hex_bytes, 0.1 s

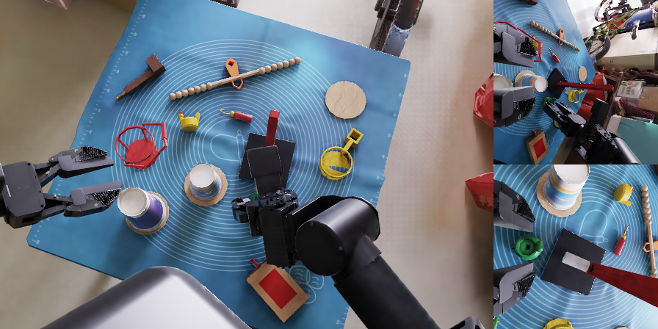R 29 901 186, -9 91 41, 98 1 19, 50. L -223 707 186, 79 50 36, 42 0 -91, 31. Camera 941, 0 96 28, 100 0 0

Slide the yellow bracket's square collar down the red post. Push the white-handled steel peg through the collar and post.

7FC80D7EE800800800634800800800800800800A2F
